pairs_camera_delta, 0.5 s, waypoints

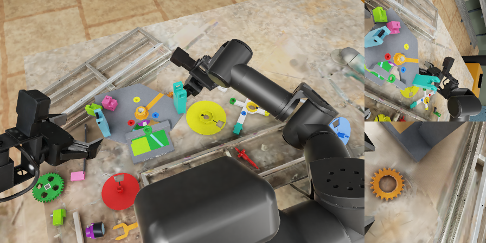R 0 -112 1016, -47 25 85, 43 -77 47, 85. L -222 17 631, 46 -28 84, 83 48 -29, 107. Camera 877, 0 -52 -86

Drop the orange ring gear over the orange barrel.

R: position x=-34 y=+9 z=+50 rotation rx=-0.6 ry=+0.1 rz=-3.6 grip=-1 | L: position x=+0 y=+0 z=+0
